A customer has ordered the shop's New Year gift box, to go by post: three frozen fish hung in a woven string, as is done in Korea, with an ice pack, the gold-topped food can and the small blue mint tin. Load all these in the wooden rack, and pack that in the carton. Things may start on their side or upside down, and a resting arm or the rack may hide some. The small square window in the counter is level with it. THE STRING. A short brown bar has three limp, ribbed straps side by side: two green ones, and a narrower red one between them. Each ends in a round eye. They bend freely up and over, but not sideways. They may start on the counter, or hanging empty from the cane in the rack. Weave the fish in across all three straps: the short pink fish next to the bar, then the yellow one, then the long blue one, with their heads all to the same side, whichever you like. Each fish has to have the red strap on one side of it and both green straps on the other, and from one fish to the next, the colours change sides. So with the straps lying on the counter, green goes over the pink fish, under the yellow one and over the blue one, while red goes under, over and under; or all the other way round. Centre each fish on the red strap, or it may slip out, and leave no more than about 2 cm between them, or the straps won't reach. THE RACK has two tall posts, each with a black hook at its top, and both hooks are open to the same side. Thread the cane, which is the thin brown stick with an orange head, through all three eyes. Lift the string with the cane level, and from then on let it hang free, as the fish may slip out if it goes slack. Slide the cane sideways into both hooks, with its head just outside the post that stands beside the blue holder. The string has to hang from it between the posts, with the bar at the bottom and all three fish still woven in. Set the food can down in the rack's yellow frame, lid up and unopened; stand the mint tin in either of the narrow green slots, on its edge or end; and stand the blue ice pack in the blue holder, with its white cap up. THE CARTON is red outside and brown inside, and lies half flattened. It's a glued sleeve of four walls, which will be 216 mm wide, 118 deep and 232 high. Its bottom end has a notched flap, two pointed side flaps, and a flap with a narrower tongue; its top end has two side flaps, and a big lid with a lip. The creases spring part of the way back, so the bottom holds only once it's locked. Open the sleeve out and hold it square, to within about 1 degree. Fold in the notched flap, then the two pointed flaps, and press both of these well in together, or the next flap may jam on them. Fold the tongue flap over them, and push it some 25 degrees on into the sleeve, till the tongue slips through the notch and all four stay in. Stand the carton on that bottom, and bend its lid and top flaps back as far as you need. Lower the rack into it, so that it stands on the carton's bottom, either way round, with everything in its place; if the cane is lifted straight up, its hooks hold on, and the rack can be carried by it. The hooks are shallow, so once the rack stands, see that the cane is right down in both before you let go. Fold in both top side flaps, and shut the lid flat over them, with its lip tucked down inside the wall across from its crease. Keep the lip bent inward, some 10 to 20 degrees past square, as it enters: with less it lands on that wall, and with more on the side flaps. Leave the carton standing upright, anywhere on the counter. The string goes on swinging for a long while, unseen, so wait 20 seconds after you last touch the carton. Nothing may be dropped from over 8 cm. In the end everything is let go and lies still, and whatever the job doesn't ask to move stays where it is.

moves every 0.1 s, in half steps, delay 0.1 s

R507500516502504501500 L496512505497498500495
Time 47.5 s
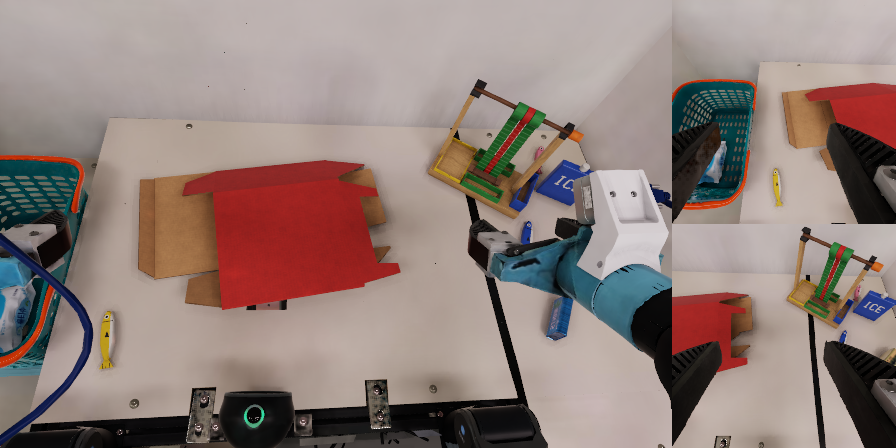C561 R564599313495567574600498509093 L423595305498563578600498504093

R513502531502508501500 L494526508494496501495
R540518564498518499500 L493568512484494497483
R564536592496526499500 L493600518475492492485
R599560600490536500493 L494638513465492492474
R621576598486540501493 L498660506459490490481
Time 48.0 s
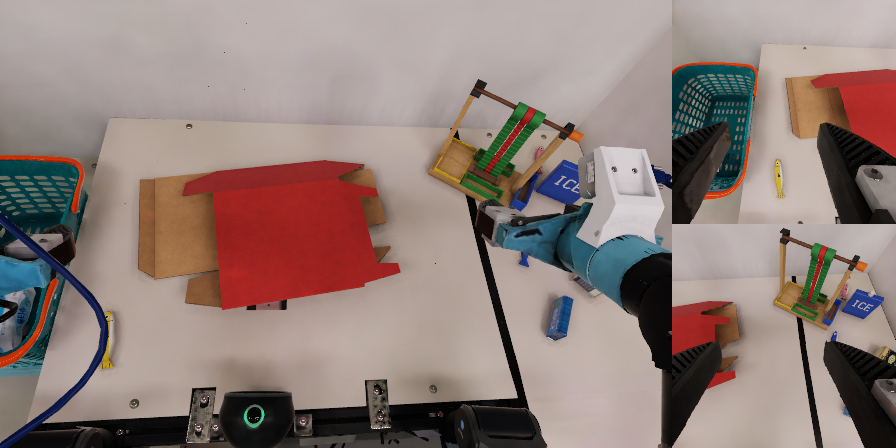C561 R572602323504568573600498497092 L421608305496571570600498507071

R640588579483542502493 L502672488455490491471
R649594561482540503500 L503672474455488491480
R654600537483540504495 L502662460457490496488
R655602519485540506500 L502652450457492498500
R653604500486540507500 L504624449464494499500
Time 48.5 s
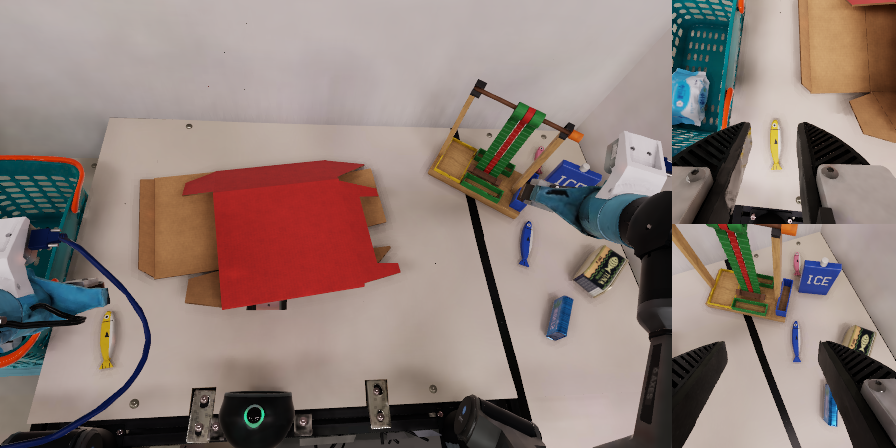C561 R601621336522578558594498467082 L422643299497590543599496515037

R652606483488540508500 L502600450470494501500
R640604465488536508500 L502568463479496501500
R630604452488536508500 L502546473484496500500
R605590449490530510500 L500524487493498499500
R582578451491524508500 L501512496
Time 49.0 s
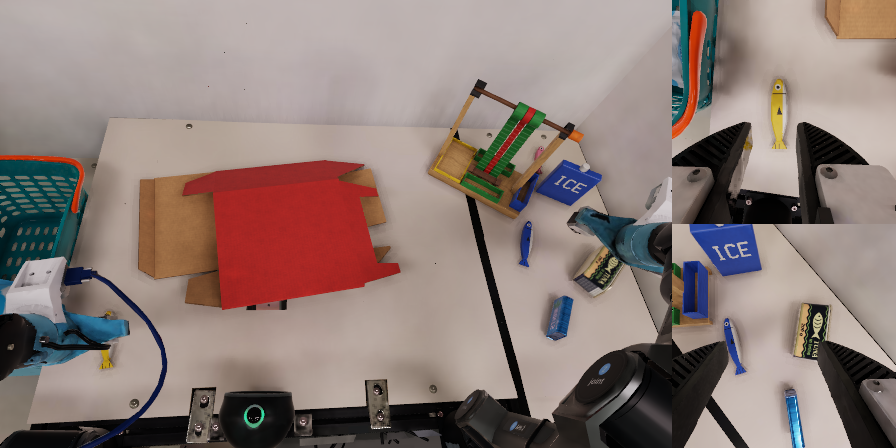C561 R628641331531584544583499444081 L422660290496597526598499519037

R552556462492516506500 L500506500
R531542471493510505500 L502504501
R517526483496506505500
R509516489
R504510495
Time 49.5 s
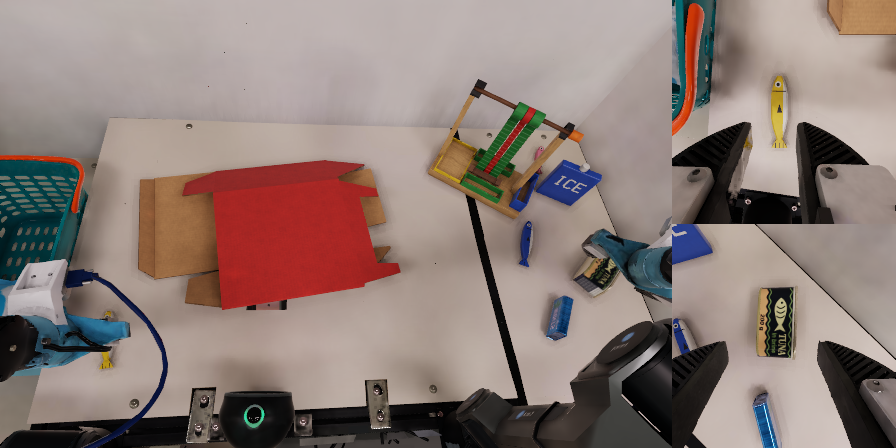C561 R639651324531588535575500434081 L422661289496597525598499519037

R503508497
R503508497
R503508497
R503508497
R503508497
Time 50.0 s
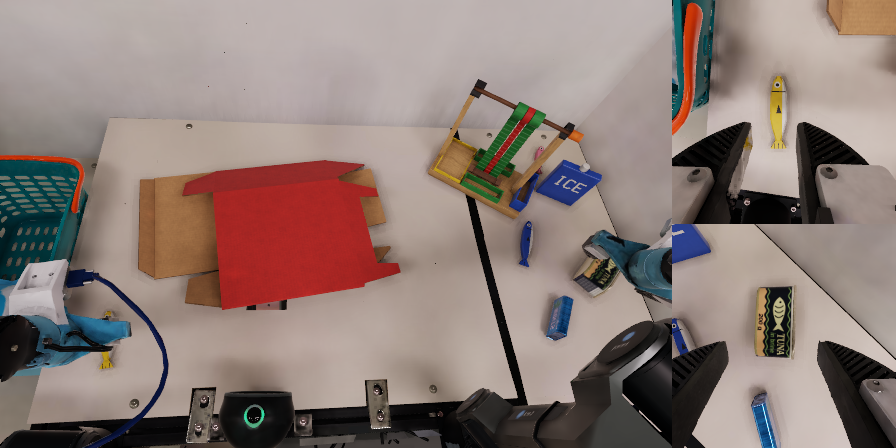C561 R639652324531588535575500434081 L423661289496597525598499519037

R501508498
R500506500
hold
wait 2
R511508506501502496500 L499512514506500499500
R521514512504502493500 L499524530510502500500
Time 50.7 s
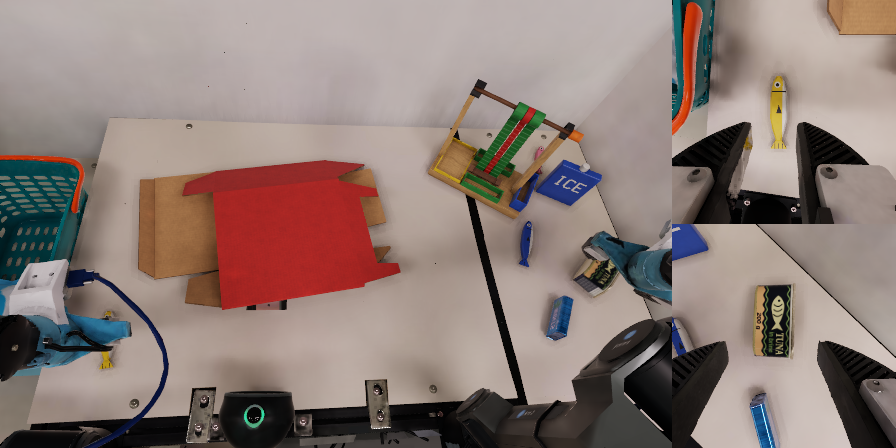C561 R640653323531588535575500434081 L422661290496597525598499519037

R526532522505506494500 L499544530510502500500
R524548528505510497500 L496556523507502501500
R518554525502510501500 L495554503497500500500
R512554520 L495546488492500501500
R505542512496502502500 L496526489492500501500
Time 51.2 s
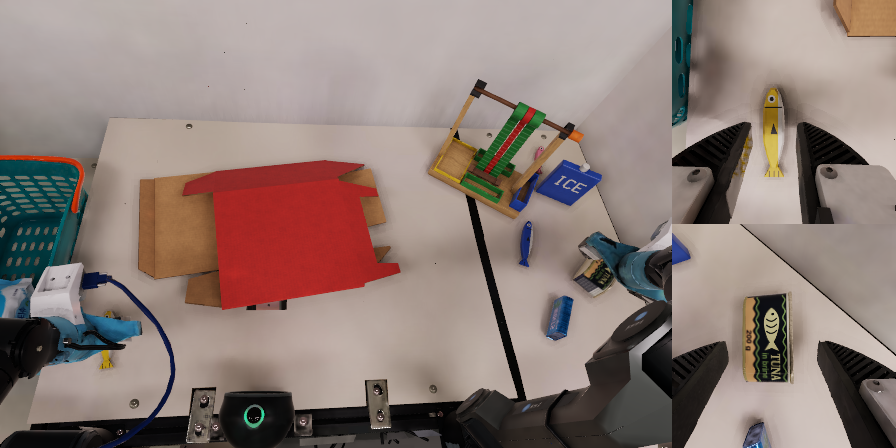C561 R644661327534587535571501430081 L422671293496596527598499518037

R502532507496498502500 L497512495
R499518504
R499508502
R497500503
hold
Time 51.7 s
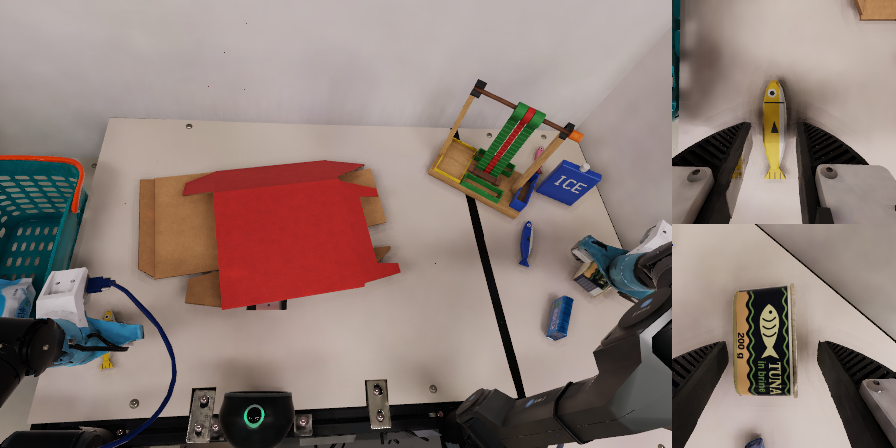C561 R645667328533588533571500429081 L422674291496597524598499518037

hold
hold
hold
hold
R499498502500500500460 L502498501500500500463
